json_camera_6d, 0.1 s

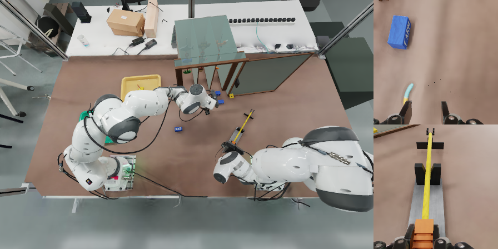R 328 138 1010, 45 -40 80, 83 53 -20, 22. L 154 -113 1069, 31 20 93, 25 93 -28, 38. Camera 1051, -2 -32 -95
{"right": {"position": [0.328, 0.138, 1.010], "rotation": [0.341, -0.749, -0.568, 0.826, 0.527, -0.200], "gripper": 0.022}, "left": {"position": [0.154, -0.113, 1.069], "rotation": [0.918, -0.318, -0.236, 0.249, 0.928, -0.278], "gripper": 0.038}}

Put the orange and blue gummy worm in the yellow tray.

{"right": {"position": [0.329, 0.138, 1.010], "rotation": [0.339, -0.750, -0.568, 0.826, 0.526, -0.201], "gripper": 0.000}, "left": {"position": [0.153, -0.115, 1.071], "rotation": [0.923, -0.308, -0.230, 0.240, 0.930, -0.279], "gripper": 0.038}}
